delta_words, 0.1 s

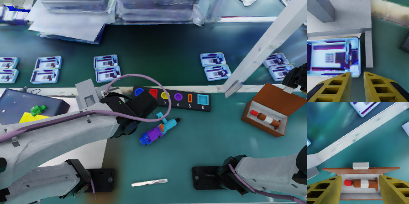R 463 431 249, 19 92 33, 87 0 -50, 49. L -131 542 191, -34 83 43, 89 14 43, 16. Camera 590, 0 91 41, 100 0 0

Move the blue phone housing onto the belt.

R right 2 down 6 away 1 tipaway 0 open 1 L left 1 down 4 away 2 tipright 1 open 1
